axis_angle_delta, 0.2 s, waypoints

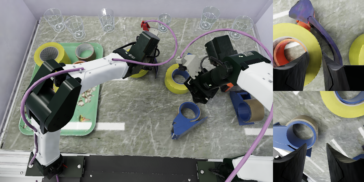R 257 -204 108, 13 32 -94, 80 -60 -9, 38. L 427 -17 71, 69 -24 -68, -29 -96 5, 27. Camera -1 2 731, 40 3 -92, 3 -100 -2

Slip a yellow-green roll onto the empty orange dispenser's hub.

right position: 0.0 0.0 0.0; rotation: 0.75 -0.63 0.19 0.1; gripper: 3.8
left position: -0.4 0.2 -0.3; rotation: 0.67 0.65 -0.34 1.5; gripper: 0.9
